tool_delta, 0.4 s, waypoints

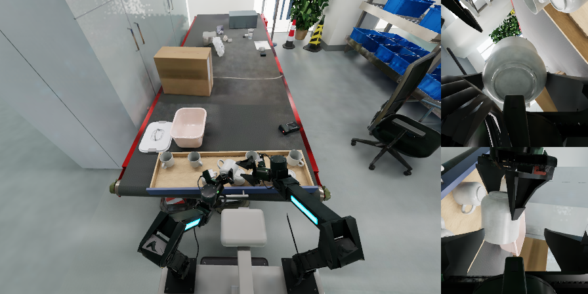R 73 698 438, -85 31 43, -29 -95 13, 88. L 7 743 448, 44 12 89, -58 79 18, 76. Camera 959, -2 77 64, 100 3 0

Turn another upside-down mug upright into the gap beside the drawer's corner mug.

R500503501500500500499 L486477499511488500460
